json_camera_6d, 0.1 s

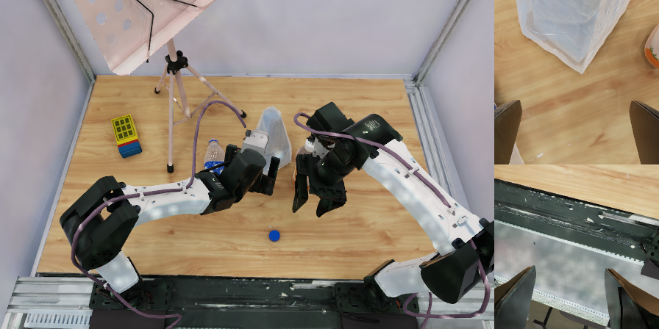R 135 91 794, -33 47 82, 95 14 29, 52. L 23 20 974, 34 -37 87, 93 28 -24, 86. Camera 960, -1 -50 -86
{"right": {"position": [0.135, 0.091, 0.794], "rotation": [-0.019, -0.870, 0.493, 0.945, 0.144, 0.292], "gripper": 0.052}, "left": {"position": [0.023, 0.020, 0.974], "rotation": [0.154, -0.886, -0.437, 0.929, 0.280, -0.240], "gripper": 0.086}}

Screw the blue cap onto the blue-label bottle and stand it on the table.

{"right": {"position": [0.147, 0.120, 0.816], "rotation": [-0.172, -0.840, 0.515, 0.962, -0.031, 0.270], "gripper": 0.052}, "left": {"position": [0.001, 0.015, 0.979], "rotation": [0.126, -0.948, -0.291, 0.962, 0.189, -0.198], "gripper": 0.086}}
